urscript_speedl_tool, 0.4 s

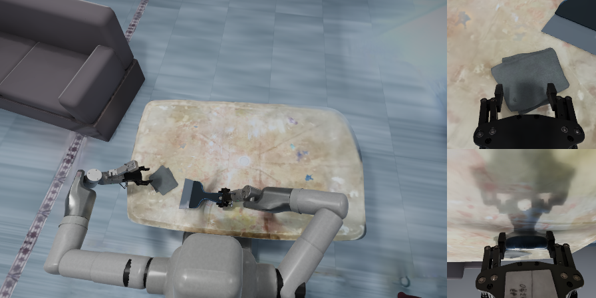R 7 1181 249, -53 84 11, -17 2 -99, 55. L -360 1125 351, 72 63 27, 36 0 -93, 59. Camera 1228, 2 91 41, 100 -2 0

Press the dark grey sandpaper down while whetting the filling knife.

speedl(in_tool([0.035, 0.001, 0.040, 0.00, 0.13, 0.01]), a=5) # right
rq_move(96) # right
speedl(in_tool([-0.002, 0.000, -0.001, 0.00, -0.01, 0.00]), a=5) # left
rq_move(40) # left
